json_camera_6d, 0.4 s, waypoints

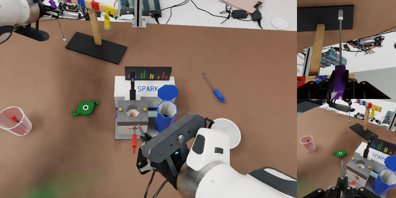R -6 100 528, -49 -21 85, 80 -50 34, 10. L -370 -349 836, 17 -33 93, -94 -34 5, 21. Camera 848, 7 -49 -87
{"right": {"position": [-0.006, 0.100, 0.528], "rotation": [-0.350, -0.843, -0.408, 0.800, -0.495, 0.338], "gripper": 0.010}, "left": {"position": [-0.370, -0.349, 0.836], "rotation": [-0.299, 0.882, 0.364, -0.939, -0.341, 0.055], "gripper": 0.021}}

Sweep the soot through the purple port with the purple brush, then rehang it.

{"right": {"position": [-0.006, 0.100, 0.528], "rotation": [-0.345, -0.845, -0.409, 0.803, -0.491, 0.338], "gripper": 0.000}, "left": {"position": [-0.367, -0.349, 0.873], "rotation": [-0.295, 0.885, 0.360, -0.940, -0.337, 0.056], "gripper": 0.000}}
